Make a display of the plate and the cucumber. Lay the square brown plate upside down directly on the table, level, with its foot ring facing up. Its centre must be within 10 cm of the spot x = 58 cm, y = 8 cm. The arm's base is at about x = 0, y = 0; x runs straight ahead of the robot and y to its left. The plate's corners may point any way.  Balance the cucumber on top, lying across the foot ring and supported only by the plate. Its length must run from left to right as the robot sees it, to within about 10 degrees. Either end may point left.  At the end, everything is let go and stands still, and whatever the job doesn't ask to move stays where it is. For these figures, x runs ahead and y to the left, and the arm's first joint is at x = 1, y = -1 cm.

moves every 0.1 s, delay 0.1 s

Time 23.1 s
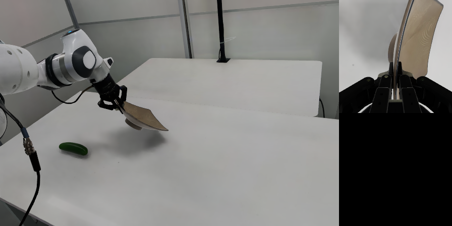C532 R427628463518598511584479549008e390545340

R491473478491514520492
R491474479491515521492
R490474479492515521492
R489475479493516522492
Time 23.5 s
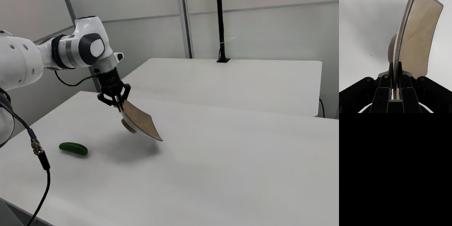C532 R428622456501600501593499536008e393546340

R489476479494516522492
R488477479495516523492
R487478479495515523492
R486479479497515524492
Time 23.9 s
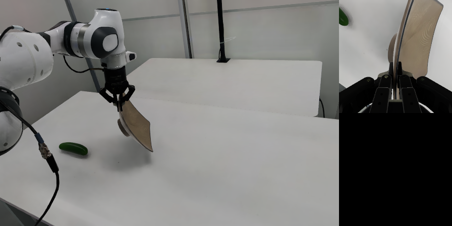C532 R429618450481598497596519518008e397548341

R486480479497515524492
R485482480498515524492
R484484480499515524492
R483488481500515524492
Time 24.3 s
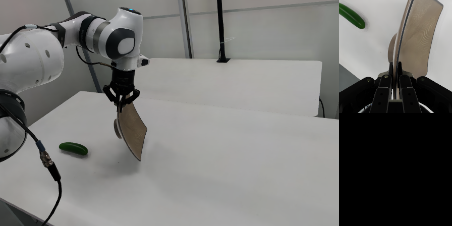C532 R430616444461592500592539501008e401548339

R481491480501516524492
R480494479502516524492
R479496479503516524492
R478497480504515522492
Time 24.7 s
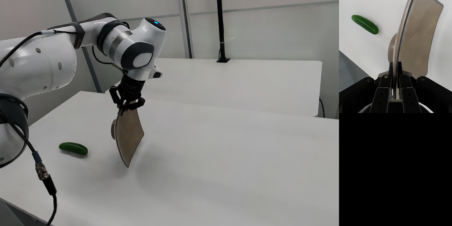C532 R431617442445583508583555489008e404548336

R478497484505514520492
R477496487505511516492
R477494490505508513492
R477493492506504511492
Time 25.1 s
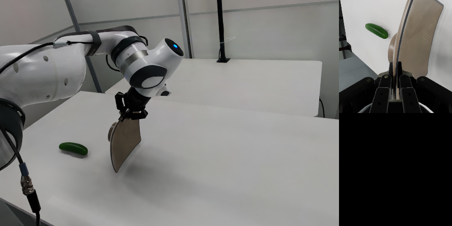C532 R431621438432571521567571477008e406547332

R478492494506502511492
R479491495507502510492
R481492496507502510492
R482489497507501508492
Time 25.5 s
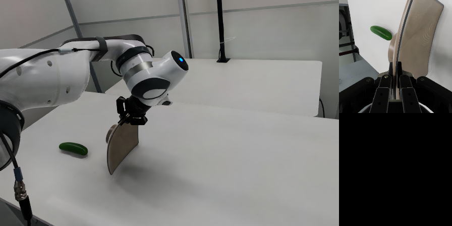C532 R430624437429566525561575475008e406547331

R483487497506499507492
R483486498505499505492
R482485498504498504492
R482485498504498504492
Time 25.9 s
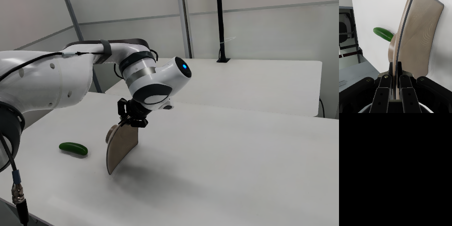C532 R430625437427562528558578476008e406547331

R482485498504498504492
R483486498503498504492
R486488497502498502492
R491491497
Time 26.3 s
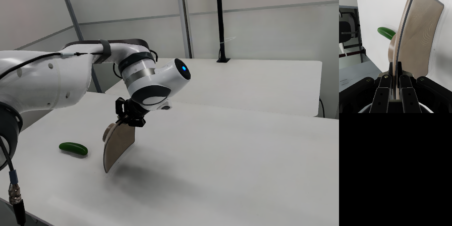C532 R428623437425559529555580478008e406546330

R495495498
R499499499
hold
R502503501
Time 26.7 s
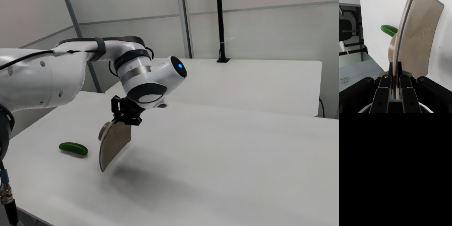C532 R425620436425559528556581480008e404545329

R502502501
R503502501
R503501502
R502501502
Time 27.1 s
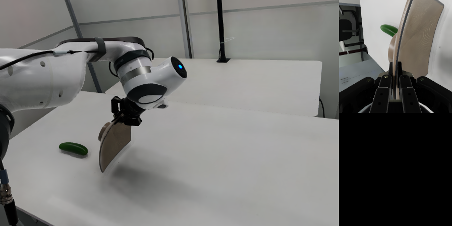C532 R425621436425559528555581480008e404545329

R502501502
R501504502500501500492
R501507502501501500492
R501510502501502500492
R501511503502503500492
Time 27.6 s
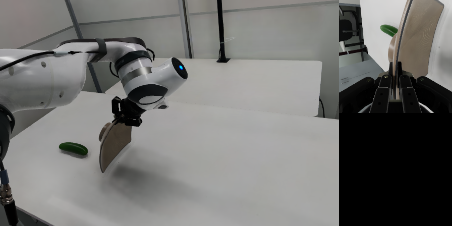C532 R426621436424559529555581480008e404545329

R501512503502503499492
R501512502502503499492
R501512502502503498492
R500511501502503498492
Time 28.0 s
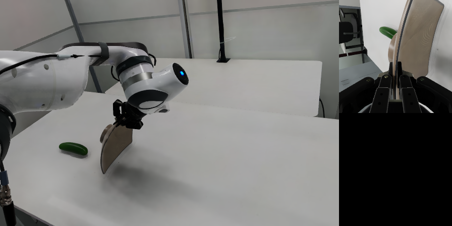C532 R426624436425558531554581480008e404545329

R500511501501503498492
R500511500
R500512500
R500514499
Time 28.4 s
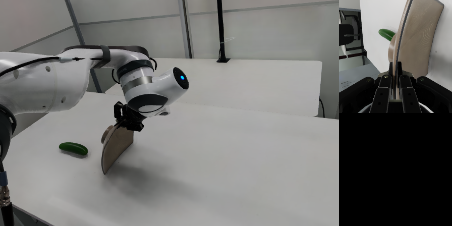C532 R426626436425557533554582480008e404545329

R500500500500500500492
hold
hold
hold
R500496500500500500514
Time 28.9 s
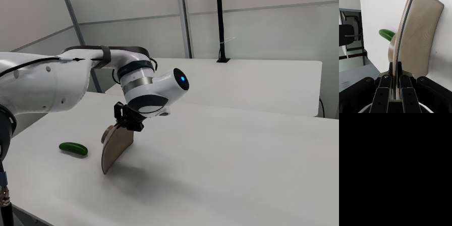C532 R426626437425557533554582480008e404545329

R500493500500500500510
R507493497500500500513
R515496493499500499505
R525504488499500499510
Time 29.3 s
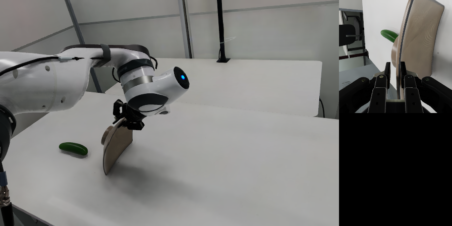C532 R426624437425556534553583481020e404545329

R534512484498500499508
R539523482498499500517
R542532481498498500510
R532530486498498499509
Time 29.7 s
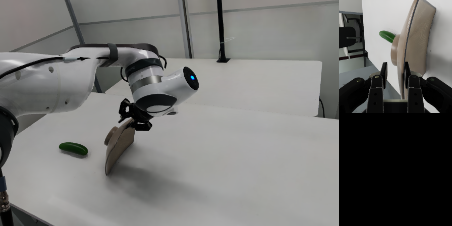C532 R434624433425556536553583481033e407546329

R530535488498497499510
R529538488498497499510
R523533490497497498510
R524538489497497499511
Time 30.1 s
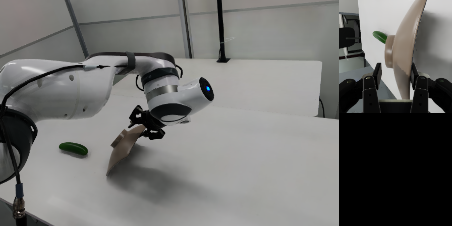C532 R443632430425555537552583481048e413550330

R524543489498497499510
R519537491498497498510
R518542491498497498509
R517546492498497498508
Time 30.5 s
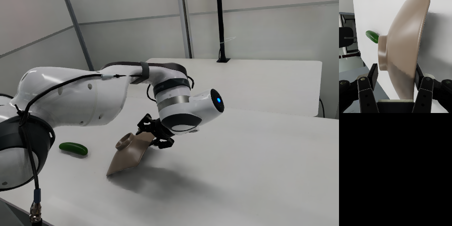C532 R448640428425555536552583481058e418554332

R516548493498498498512
R516550494498498498500
R514545495498498498500
R512541495498498497500
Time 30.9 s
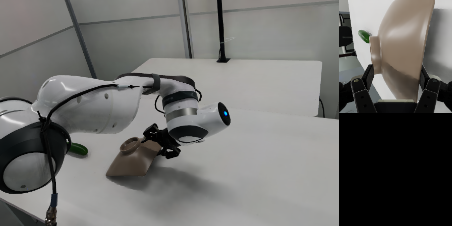C532 R451651427424554536551584481070e422558334

R512533495498498497500
R512528495498498497500
R516520493498498497500
R520515492498498497500
